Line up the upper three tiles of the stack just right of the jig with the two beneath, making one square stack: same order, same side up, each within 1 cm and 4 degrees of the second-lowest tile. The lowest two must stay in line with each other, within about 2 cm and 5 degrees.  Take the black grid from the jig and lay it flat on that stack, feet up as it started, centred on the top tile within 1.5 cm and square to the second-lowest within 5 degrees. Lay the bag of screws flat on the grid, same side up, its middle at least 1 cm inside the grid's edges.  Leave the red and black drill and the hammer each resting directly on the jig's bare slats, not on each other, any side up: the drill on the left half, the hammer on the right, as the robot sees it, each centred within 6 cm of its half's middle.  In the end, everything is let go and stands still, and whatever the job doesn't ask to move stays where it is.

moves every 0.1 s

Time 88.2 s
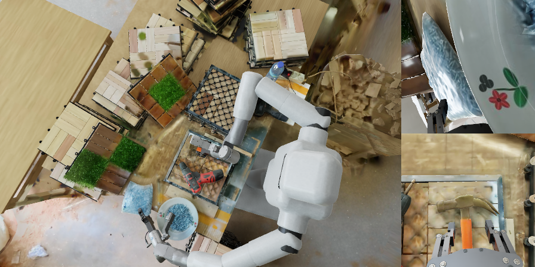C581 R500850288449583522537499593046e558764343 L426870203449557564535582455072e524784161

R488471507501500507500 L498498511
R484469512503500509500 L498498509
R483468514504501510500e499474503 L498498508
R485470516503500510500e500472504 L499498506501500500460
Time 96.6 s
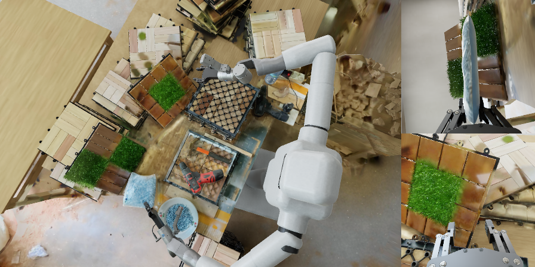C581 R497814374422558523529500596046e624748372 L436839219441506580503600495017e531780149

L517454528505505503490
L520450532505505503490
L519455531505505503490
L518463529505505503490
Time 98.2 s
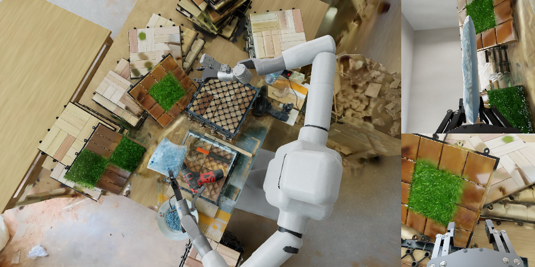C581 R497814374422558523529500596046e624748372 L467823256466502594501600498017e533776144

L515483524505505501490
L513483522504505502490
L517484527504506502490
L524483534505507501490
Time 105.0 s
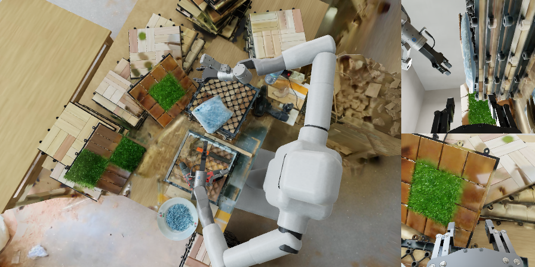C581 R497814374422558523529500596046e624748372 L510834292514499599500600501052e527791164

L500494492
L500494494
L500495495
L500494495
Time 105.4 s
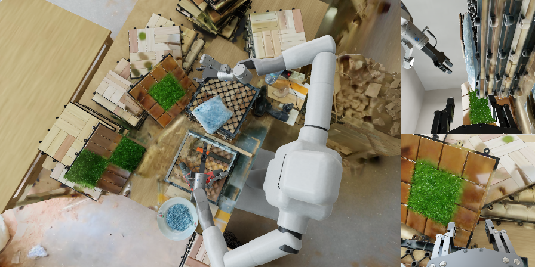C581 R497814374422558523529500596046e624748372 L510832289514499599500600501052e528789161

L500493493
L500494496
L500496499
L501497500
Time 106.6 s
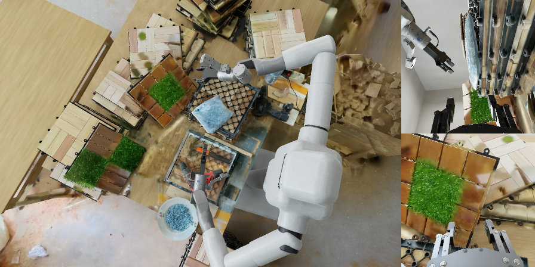C581 R497814374422558523529500596046e624748372 L510831288514499599500600501052e528788160

L500498500
L500497500
L501497500
L500498500
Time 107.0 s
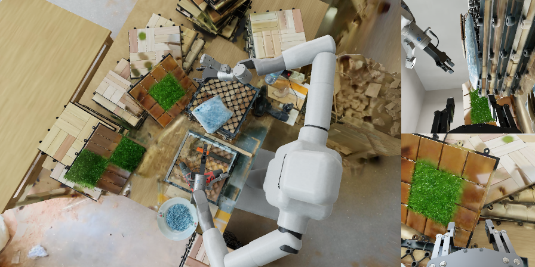C581 R497814374422558523529500596046e624748372 L510831288514499599500600501052e528788160

L500498500
L500498500
L500498501
L500498501
L501498500
L501497500
L501498501
L500498501
L500498500
L501498500
L501498501
L500498501
L500497500
L501497500
L501498501
L500498501
L500498500
L501498500
L501498501
L500498501
done
